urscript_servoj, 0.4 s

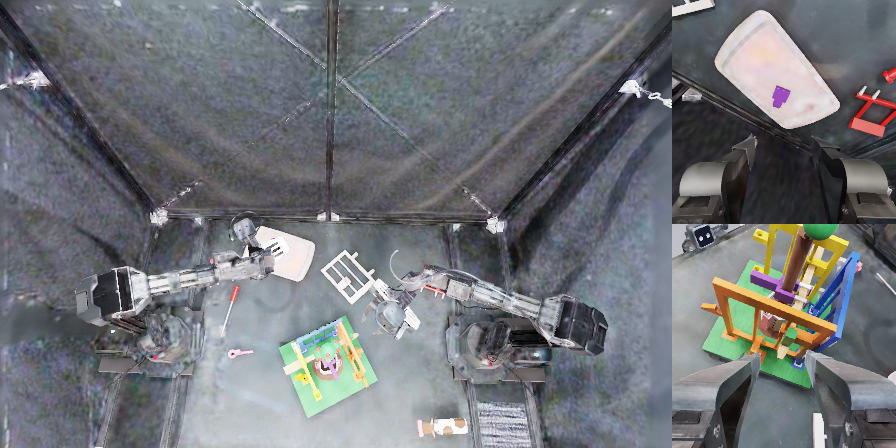R joints -25 -19 34 48 57 -97, 20 -116 216, -41 59 -69, 69 70 19, 34. L joints 22 -3 21 32 68 -114, 229 179 172, 49 7 -87, -50 84 -21, 51. Camera -197 -1 1249, 44 -2 -90, 2 -100 3
servoj([-0.4334, -0.3296, 0.5983, 0.8316, 0.9996, -1.6894]) # right
rq_move(121) # right
servoj([0.3903, -0.0539, 0.3663, 0.5663, 1.1800, -1.9902]) # left
rq_move(56) # left

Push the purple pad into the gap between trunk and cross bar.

servoj([-0.4125, -0.2958, 0.5338, 0.7672, 1.0271, -1.7215]) # right
rq_move(119) # right
servoj([0.3615, -0.0025, 0.4055, 0.6812, 1.1625, -2.0341]) # left
rq_move(54) # left
